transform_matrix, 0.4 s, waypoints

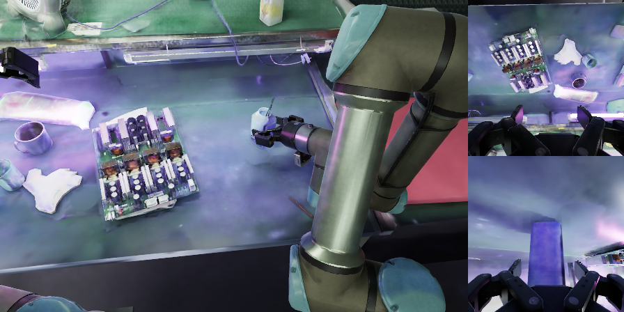R 544 -151 70, 74 48 -47, -53 85 5, 87. L 372 356 430, 50 -2 -87, 4 100 -1, 87. Camera -115 14 807, 60 -7 -80, -11 -99 0
right matrix: -0.423 -0.525 0.738 0.544 -0.209 0.849 0.485 -0.151 -0.882 0.051 -0.469 0.070; gripper: 0.087
left matrix: -0.868 0.035 0.495 0.372 0.027 0.999 -0.023 0.356 -0.496 -0.006 -0.868 0.430; gripper: 0.087

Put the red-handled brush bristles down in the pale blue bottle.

right matrix: -0.484 -0.539 0.690 0.481 -0.268 0.841 0.469 -0.164 -0.833 0.042 -0.552 0.092; gripper: 0.047
left gripper: 0.088
